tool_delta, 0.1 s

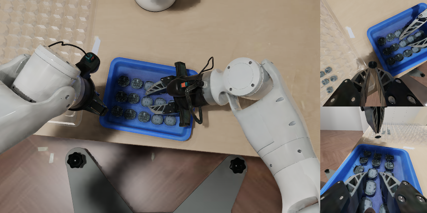R -3 852 169, -79 61 -5, -7 0 100, 33. L -145 800 170, 11 99 13, 81 -1 -59, 8. Camera 869, 2 98 18, 100 -2 0

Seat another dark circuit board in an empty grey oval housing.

R500500500500500500499 L522539506505504469497
